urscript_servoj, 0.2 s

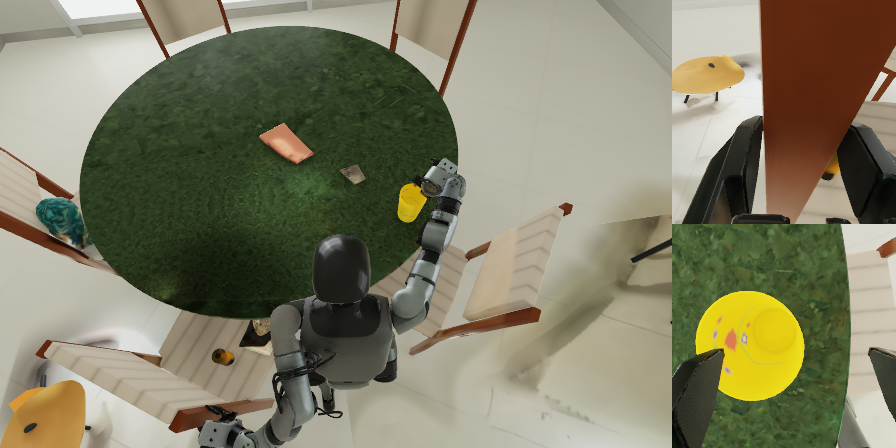R joints -103 -45 -3 76 91 71 -72, 398 -256 178, 37 -14 -92, -64 -76 -14, 81. L joints 66 -4 29 22 -87 -35 -48, -215 373 45, 35 88 -31, 94 -34 10, 40. Camera -175 7 1029, 48 3 -88, 1 -100 -2
servoj([-1.7909, -0.7848, -0.0548, 1.3313, 1.5947, 1.2364, -1.2484]) # right
rq_move(3) # right
servoj([1.1559, -0.0683, 0.5082, 0.3896, -1.5234, -0.6072, -0.8329]) # left
rq_move(130) # left

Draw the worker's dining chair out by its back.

rq_move(0) # right
servoj([1.1840, -0.1285, 0.5181, 0.4682, -1.5663, -0.5870, -0.8660]) # left
rq_move(255) # left
